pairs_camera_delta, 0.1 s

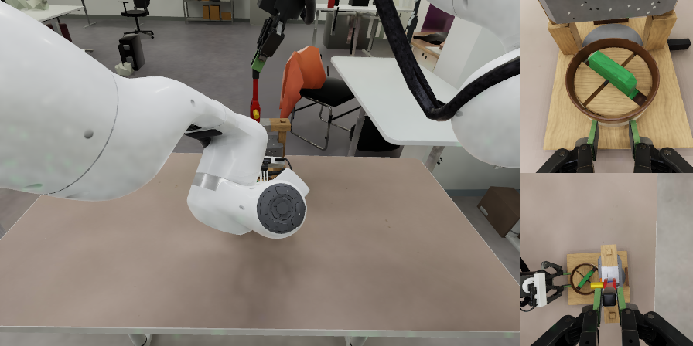R -5 -251 649, -44 74 51, -8 -60 79, 17. L -1 95 720, -9 14 99, 99 -4 9, 40. Camera 563, 3 -79 -61

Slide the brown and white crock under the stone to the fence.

R: rotation rx=+0.0 ry=+0.0 rz=+0.1 grip=-17 | L: position x=-1 y=-15 z=+21 rotation rx=-0.2 ry=+0.1 rz=-0.1 grip=+1
